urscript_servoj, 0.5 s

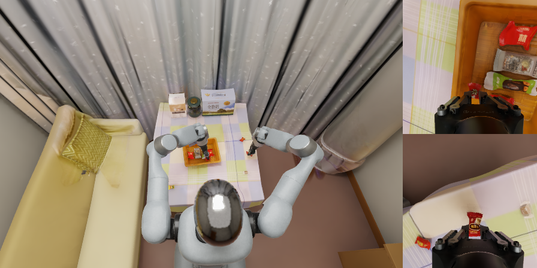R joints 38 53 -121 75 -111 21 35, 533 -318 60, 6 14 -99, -91 41 0, 21. L joints -25 -86 111 -56 95 -33 -45, 519 -20 47, -18 -20 -96, 95 22 -22, 15. Camera -125 44 1415, 53 -2 -85, -5 -100 -1
servoj([0.6581, 0.9336, -2.1069, 1.3169, -1.9298, 0.3653, 0.6118]) # right
rq_move(203) # right
servoj([-0.4355, -1.4951, 1.9457, -0.9781, 1.6531, -0.5753, -0.7828]) # left
rq_move(217) # left

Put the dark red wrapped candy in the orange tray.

servoj([0.6586, 0.9323, -2.1071, 1.3177, -1.9314, 0.3654, 0.6148]) # right
rq_move(251) # right
servoj([-0.3740, -1.5103, 1.9523, -0.9225, 1.6582, -0.5515, -0.7681]) # left
rq_move(180) # left
